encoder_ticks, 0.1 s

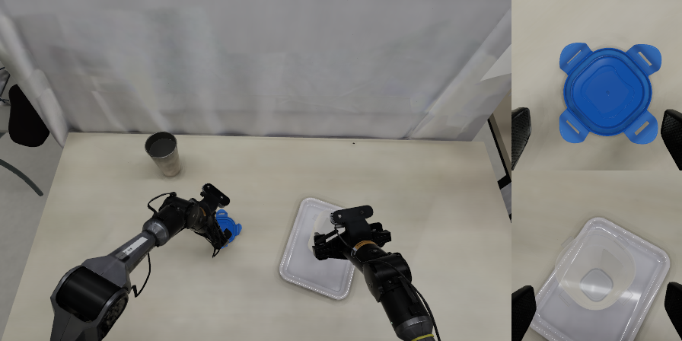R joints 12 72 -51 -3 36 2, 324 -230 213, 59 13 -80, 22 -98 0, 99. L joints -26 118 -79 -9 40 22, 391 81 61, 20 -19 -96, -67 -74 0, 99. Camera 64 -37 992, 47 0 -88, 1 -100 1
2186,2865,1472,2015,2457,2067,99,1752,3391,1149,1945,2499,2295,99

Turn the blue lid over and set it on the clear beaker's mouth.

2186,2865,1472,2015,2457,2067,99,1738,3420,1140,1946,2480,2281,99
